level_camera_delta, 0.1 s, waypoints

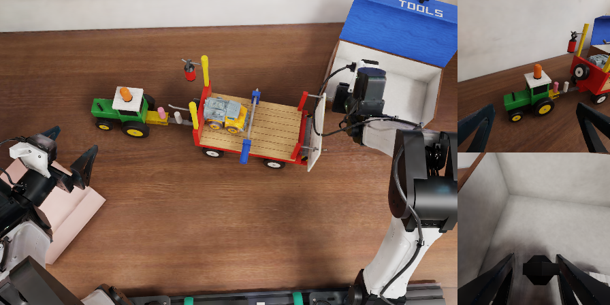R 316 853 502, 12 65 75, 99 0 -17, 45. L -309 707 298, 45 17 88, 89 0 -45, 89. Camera 898, 0 93 36, 100 0 0

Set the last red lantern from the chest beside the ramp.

R500502500500500500501 L500500500499500500501
